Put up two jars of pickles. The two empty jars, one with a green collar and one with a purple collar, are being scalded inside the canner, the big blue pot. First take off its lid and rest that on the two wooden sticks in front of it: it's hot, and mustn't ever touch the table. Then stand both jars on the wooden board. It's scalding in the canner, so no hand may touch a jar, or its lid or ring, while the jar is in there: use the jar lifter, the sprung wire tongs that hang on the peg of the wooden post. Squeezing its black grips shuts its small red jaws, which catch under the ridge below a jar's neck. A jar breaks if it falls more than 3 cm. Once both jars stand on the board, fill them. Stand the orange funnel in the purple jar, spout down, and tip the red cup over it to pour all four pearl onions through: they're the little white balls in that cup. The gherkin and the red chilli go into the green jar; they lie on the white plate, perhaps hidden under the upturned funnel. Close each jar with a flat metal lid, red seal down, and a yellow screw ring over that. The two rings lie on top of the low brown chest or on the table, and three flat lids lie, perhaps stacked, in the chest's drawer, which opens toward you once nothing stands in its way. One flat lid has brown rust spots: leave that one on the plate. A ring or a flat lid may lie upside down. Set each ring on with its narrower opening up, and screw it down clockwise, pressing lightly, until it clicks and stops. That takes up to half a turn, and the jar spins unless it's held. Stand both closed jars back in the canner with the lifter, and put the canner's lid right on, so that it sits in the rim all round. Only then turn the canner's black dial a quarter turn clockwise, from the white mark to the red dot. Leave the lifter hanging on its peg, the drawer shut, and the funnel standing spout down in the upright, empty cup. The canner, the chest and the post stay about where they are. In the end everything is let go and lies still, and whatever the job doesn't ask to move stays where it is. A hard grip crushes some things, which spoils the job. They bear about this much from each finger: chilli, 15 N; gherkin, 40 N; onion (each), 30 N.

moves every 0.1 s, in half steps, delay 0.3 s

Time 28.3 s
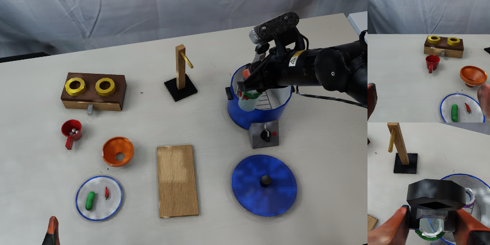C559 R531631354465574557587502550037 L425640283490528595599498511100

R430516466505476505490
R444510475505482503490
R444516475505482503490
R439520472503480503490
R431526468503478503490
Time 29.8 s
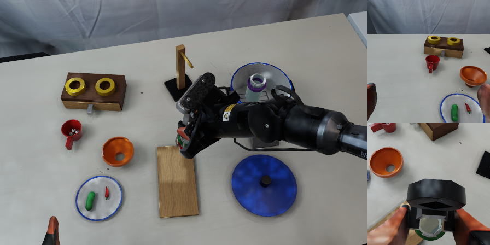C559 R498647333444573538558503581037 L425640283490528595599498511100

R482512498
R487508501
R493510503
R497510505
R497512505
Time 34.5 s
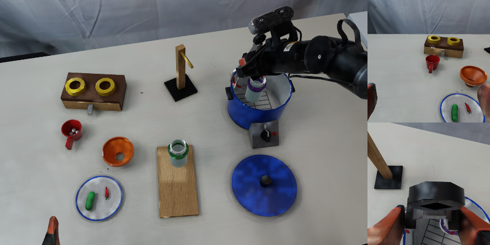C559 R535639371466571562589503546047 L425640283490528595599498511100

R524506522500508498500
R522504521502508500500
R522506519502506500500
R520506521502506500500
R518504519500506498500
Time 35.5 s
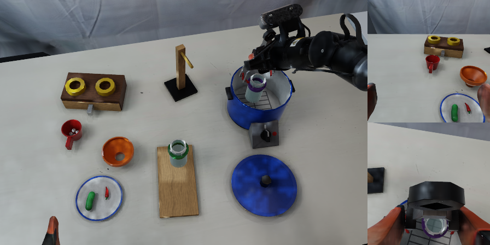C559 R541642376471572563592503539047 L425640283490528595599498511100

R509500506
R507500506
R505498505
R502498502
hold
hold
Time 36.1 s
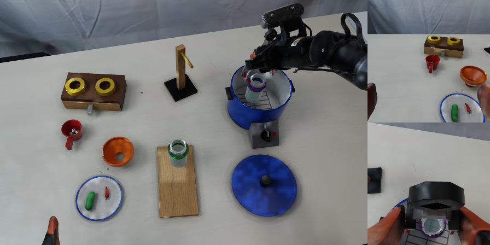C559 R542642377472572563592503538047 L425640283490528595599498511100

hold
R502518502500508500500
R503536503500514500500
R502536500498512500500
R497542493496506499500
R495538493
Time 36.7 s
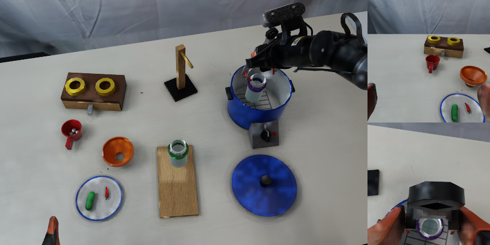C559 R543643378474572565593502535047 L425640283490528595599498511100

R498542491
R498548489494500499500
R499546485490500498500
R502552482488500497500
R504556480486500497500
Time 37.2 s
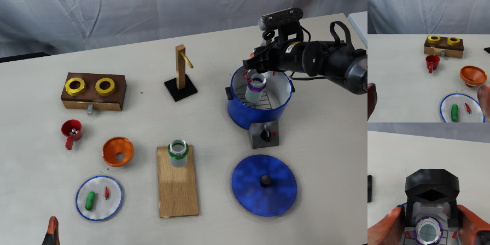C559 R542645379476569568595502532046 L425640283490528595599498511100

R504562480486500499500
R505568479484500498500
R505568477484500498500
R506566473482502498500
R507566471480502498500
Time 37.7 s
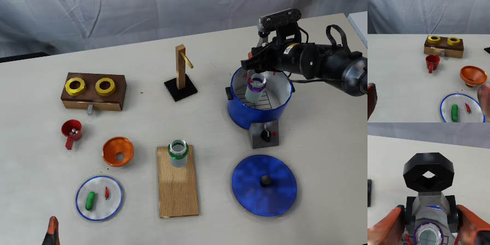C559 R542646381476566571595500532046 L425640283490528595599498511100

R507566471478502497500
R507566469478500497500
R507566469478500497500
R509566469479500495500
R509566469478500497500
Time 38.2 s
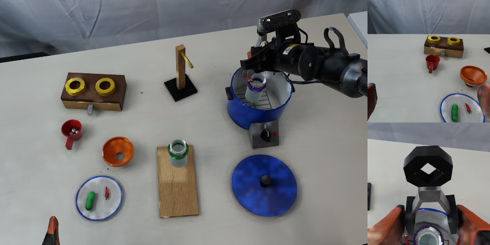C559 R541646381476565572595501532046 L425640283490528595599498511100

R509566471476502497500
R509552469476500497500
R509540469476502499500
R509528467478500497500
R509516469478500497500
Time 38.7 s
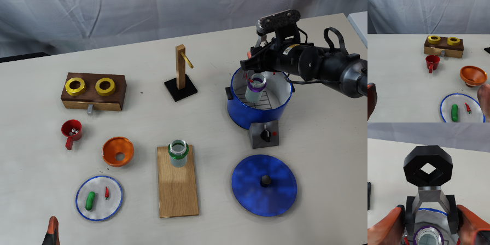C559 R541646381476565572595500532046 L425640283490528595599498511100

R509504469482500498500
R505482477488500499500
R500462490496508499500
R497458493500518500500
R499472494498530502500
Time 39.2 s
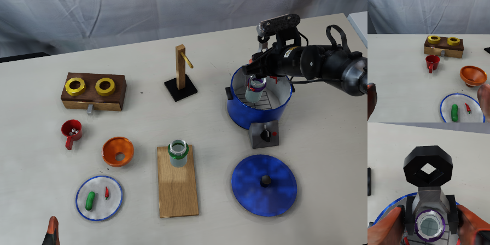C559 R543648377477572565595502532046 L425640283490528595599498511100

R498484491498538502500
R500490492498530500500
R501494494498518500500
R501498494498506498500
R504500493
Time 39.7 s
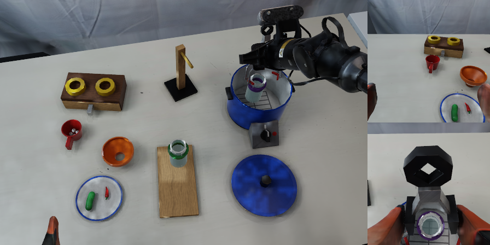C559 R542643377487572568599503516046 L425640283490528595599498511100

R502502492
R502502492
R501500494
R501500496
hold
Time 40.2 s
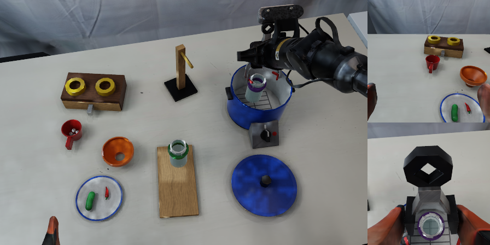C559 R542642377491572568599503510046 L425640283490528595599498511100

hold
hold
R483494474502488500500 L514484509501510504460
R469490448502478500500 L531466519503520507460
R454488430502470500500 L543450528504526511460
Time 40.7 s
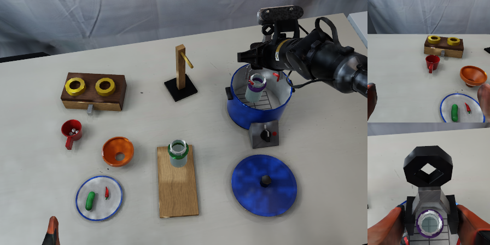C559 R542643377491573568599502510046 L425640283490528595599498511100

R445488426502468502500 L549450536505530513460
R445488426502468502500 L553458539505530513460
R445488424502468502500 L557468539506530512464
R461492448502478502500 L541476528505520507480
R462492448502478502500 L544476531507520506500
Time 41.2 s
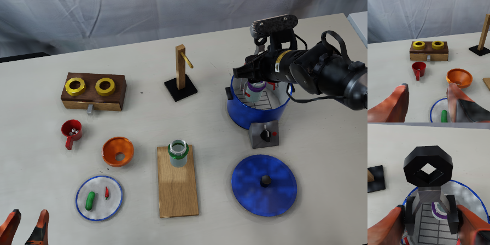C559 R537640365482573566597501526046 L432634287502528596600504496028

R457492443502476502500 L551476536505522505500
R452490430502470502500 L564472545507528506500
R463494446502478502500 L546476533507520504500
R465494447500478502500 L547474535508522502500
R460494440500476502500 L555476539506526501500
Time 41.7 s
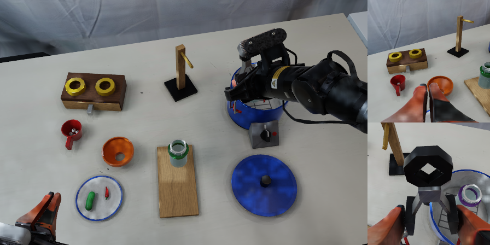C559 R528637353470572562590501543046 L442631293518527595597511479000

R455494428500472500500 L566472546508528500500
R467498445498480502500 L552476532505526497500
R482502469498490502500 L532484520503518497500
R480500463498486502500 L538488521501520496500
R466498443498478500500 L552486532501526494500
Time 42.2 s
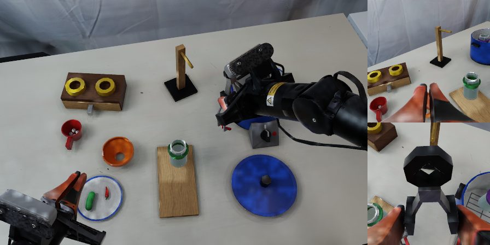C559 R520634341458571557581501559046 L453627301531524592592515465000

R455494426498472500500 L564478541504530491500
R468498443498480500500 L548480531504522493500
R468498443498480500500 L545482529502522490500
R463496438498476500500 L546484531500524490500
R457494427498472500500 L556482535501530488500
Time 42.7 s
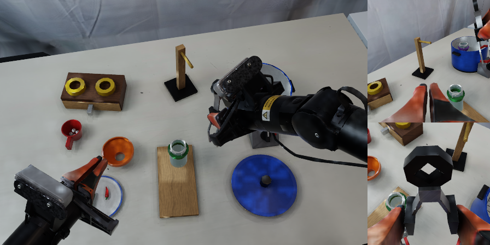C559 R514632332451571551572500569046 L462624306546521586586514451000

R467496445498478502500 L543486526502524490500
R482500469498490502500 L549484529501528488500
R494502488 L557482538500536484500
R499504496 L568476542501544480500
R500504498 L571476541501548480500
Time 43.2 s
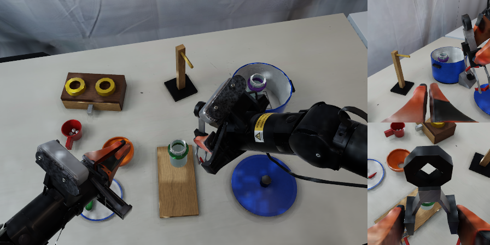C559 R507630321443571543560500580046 L471622312561518577577510437000

R500504500 L567478538501548480500
R500504500 L563480537501548480500
R500504500 L560486532502538484500
R500504500 L553492526501528488500
L545496520500518492500
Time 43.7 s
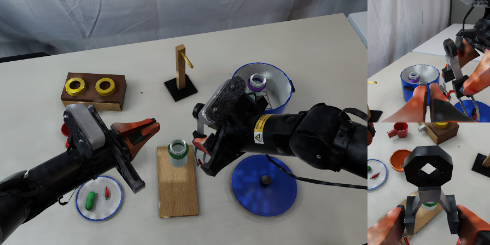C559 R506630320443570542559500580046 L485618320582510556556503417000

L534498514497512493500
L528500511497508495500
L526500510
L524502512
L522502513
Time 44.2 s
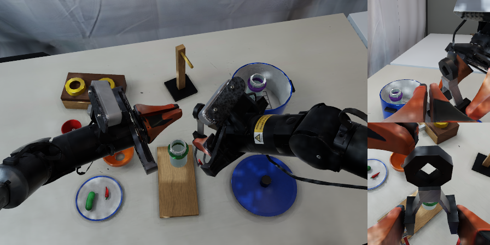C559 R507630320443571542559500580046 L494616325590504542542501409000

L517504516
L516504518
L516506518
L511506517
L505508513496496499500
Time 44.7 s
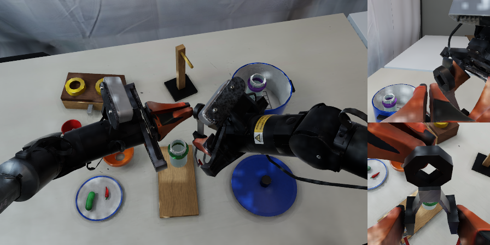C559 R507630320443571542560500580046 L499615326592503539539502408000

L501508513
L501506513
L502508511
L502508511
L500506508
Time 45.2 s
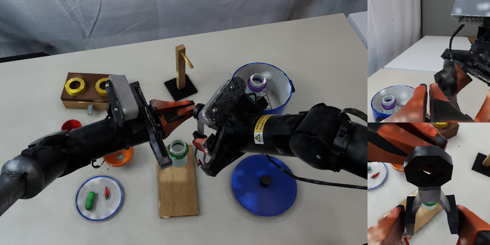C559 R507630320443571542560500580046 L500615326592502539539501408000

L501502506
hold
hold
hold
hold
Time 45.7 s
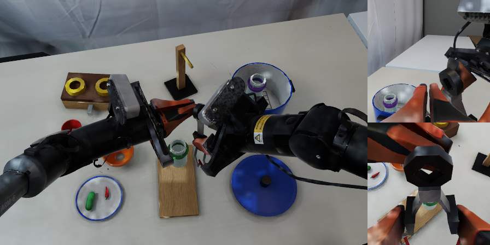C559 R507631320443571542560500580046 L500616328591503541541500409000

L510498492
L517496487
L520494484
L516492483
L512490482
L510490482
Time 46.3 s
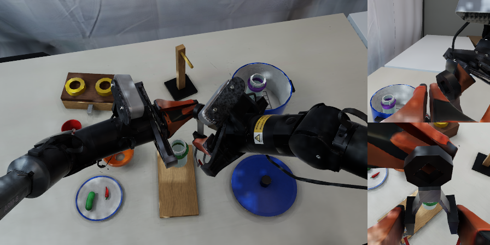C559 R507631320443571542560501580046 L502616327591503541541499409000

L513488478
L514488476
L513488478
L509490479
L506490483
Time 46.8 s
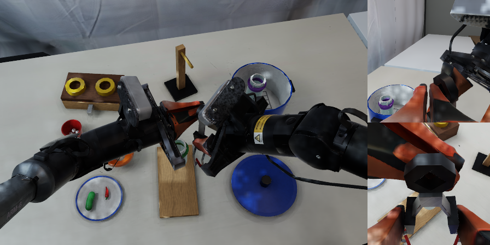C559 R507631320443571542560501580046 L505616326591504542542498409000

L504492484
L504492484
L504492484
L503492486
L503492488
L502494492
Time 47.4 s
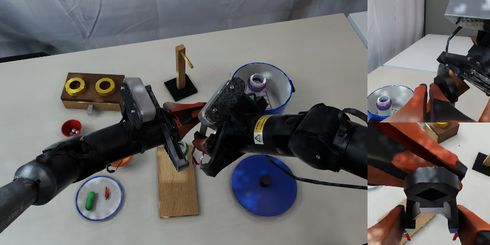C559 R506631320443571542559501580046 L506616325591504542542498409000

L501496494
L501498496
hold
hold
L481500502
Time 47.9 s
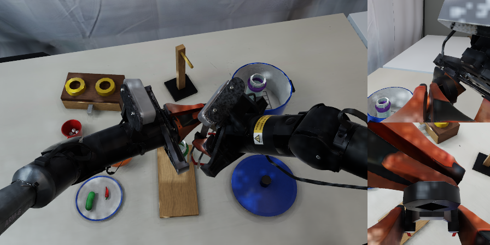C559 R506631320443571542559501580046 L506615324591503542542499409000

L461500508
L437502498
L418504490498496502500
L410504482498494502500
L437504488
L443510487497482503500
L440514484499470506500
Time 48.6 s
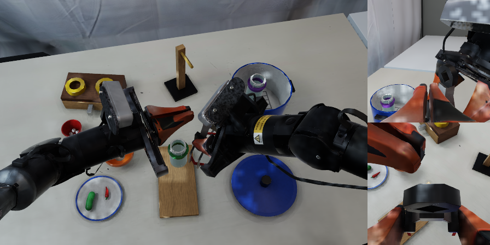C559 R506631320443571542559501580046 L497614322591503541541501409000

R525500518500512500500 L440520486500462510500
R549500536500524500500 L443522499499456512500
R562498545500528500500 L451522507499460512500
R569494548502530500500 L451524507497460514500
R572492551502532500500 L452526504496460516500
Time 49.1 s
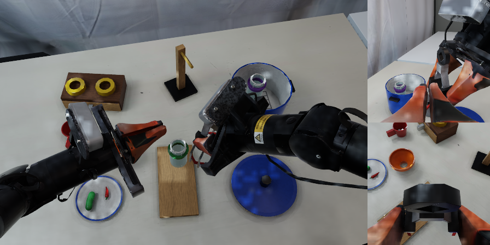C559 R508631321444571543562502578046 L486615316585506552551503414000

R571494547500532500500 L454526502497464514500
R571496551500532498500 L451528499495464515500
R572498553500532498500 L448528496495462515500
R568498552500530498500 L448528496495464515500
R558502560500530498500 L446532496491464514500
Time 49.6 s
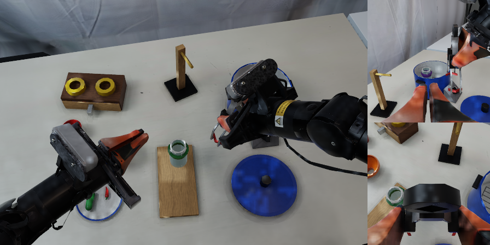C559 R521631332455571555579503561046 L477619314569512571570510430000

R548508570498530498500 L444532493489466514500
R543508582500530498500 L441532491486466515500
R528500560502520500500 L456526496489474512500
R523500563504518501500 L454528494486474509500
R521502570504520501500 L451530489484474509500
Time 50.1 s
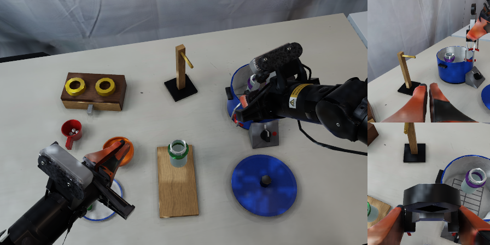C559 R532633342468572561590503543046 L469622311554519582581516443000

R524504585504524499500 L442536485479470510500
R518500564504518499500 L455530490482478508500
R520500564504518499500 L456532488480478506500
R522502573504520501500 L455532484477478503500
R526504586504524501500 L447534480472474504500
